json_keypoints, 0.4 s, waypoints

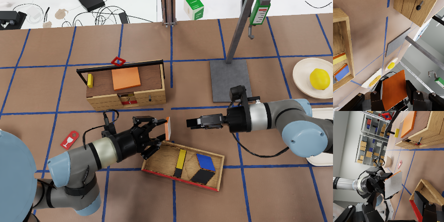R 410 -57 184, 0 98 -21, 25 -21 -95, 72. L 407 19 166, 46 -82 -34, 71 11 69, 46. Camera 177 -12 798, 42 4 -91, -2 -100 -5
{"right": {"points": [409.7, -173.9, 209.5, 398.0, -47.1, 227.7, 421.4, -66.1, 140.4]}, "left": {"points": [352.3, 118.2, 206.8, 430.6, 23.1, 189.0, 383.7, 15.8, 143.4]}}

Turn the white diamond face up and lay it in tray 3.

{"right": {"points": [409.7, -167.2, 208.0, 398.2, -40.6, 226.1, 421.2, -59.3, 139.2]}, "left": {"points": [353.0, 113.9, 205.0, 417.2, 15.7, 176.6, 398.6, 12.2, 158.7]}}
